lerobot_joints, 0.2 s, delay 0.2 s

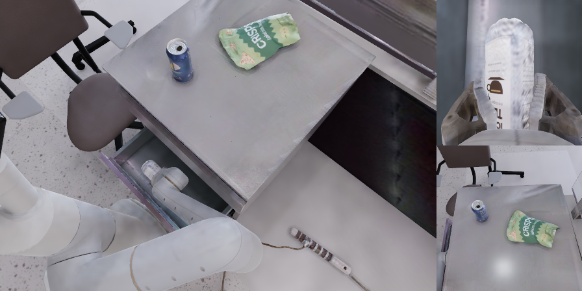R joints -30 66 74 126 -81 33 3, 270 65 -459, 1 50 -86, 100 -2 0, 71. Camera 230 -327 676, 27 24 -93, 67 -74 0
{"j1.pos": -29.5, "j2.pos": 66.2, "j3.pos": 73.5, "j4.pos": 125.7, "j5.pos": -81.3, "j6.pos": 33.4, "j7.pos": 2.9, "grip.pos": 39}

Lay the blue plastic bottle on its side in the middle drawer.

{"j1.pos": -29.5, "j2.pos": 66.8, "j3.pos": 73.4, "j4.pos": 125.3, "j5.pos": -81.6, "j6.pos": 33.4, "j7.pos": 2.8, "grip.pos": 36}
